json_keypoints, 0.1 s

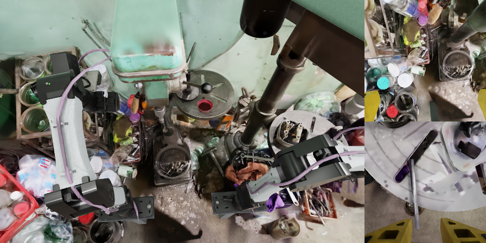R 65 -522 528, 26 -1 -97, 14 -99 5, 27. L 281 268 691, 46 -1 -89, 1 -100 2, 94. Camera -138 14 1245, 52 -3 -85, -6 -100 0
{"right": {"points": [34.1, -521.3, 643.8, 61.8, -499.1, 526.8, 68.3, -545.7, 529.0]}, "left": {"points": [225.8, 269.1, 797.1, 281.5, 210.7, 691.6, 280.5, 324.8, 689.6]}}

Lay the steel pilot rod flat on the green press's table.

{"right": {"points": [35.1, -515.1, 632.6, 60.9, -486.5, 516.7, 69.0, -531.9, 516.4]}, "left": {"points": [225.7, 269.1, 797.2, 281.4, 210.5, 691.6, 280.4, 324.9, 689.6]}}
